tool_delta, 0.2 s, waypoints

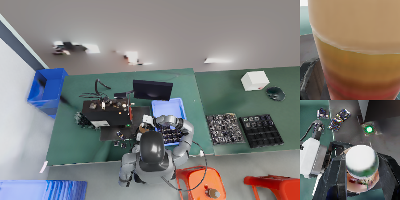R -53 1017 349, -74 67 8, 11 1 99, 31. L -51 1132 352, 30 13 94, 95 1 -31, 79. Camera 1204, -1 88 47, 100 1 0

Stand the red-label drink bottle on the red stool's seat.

R500500500500500500469 L502500488496501500501
